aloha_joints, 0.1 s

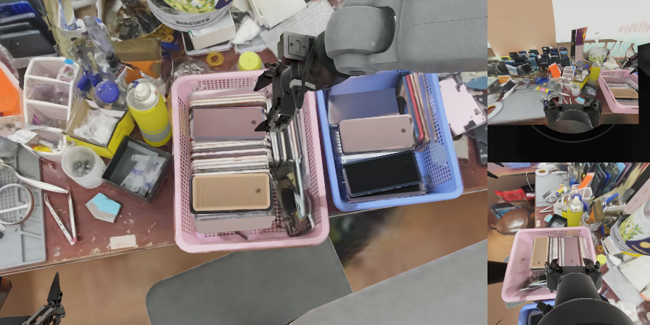R joints 55 42 -117 108 79 -23 -17, 448 -125 171, 15 41 -90, 94 -34 0, 79. L joints 118 -69 -72 -137 -24 32 32, 293 322 231, 78 -24 -57, -29 -96 0, 89. Camera 126 25 1090, 25 -10 -96, -36 -93 0
[2.051, -1.205, -1.259, -2.390, -0.415, 0.564, 0.567, 1.00, 0.952, 0.734, -2.036, 1.876, 1.384, -0.398, -0.290, 0.89]

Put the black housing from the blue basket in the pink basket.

[2.051, -1.205, -1.259, -2.390, -0.415, 0.564, 0.567, 1.00, 0.941, 0.597, -2.004, 1.883, 1.253, -0.350, -0.404, 0.89]
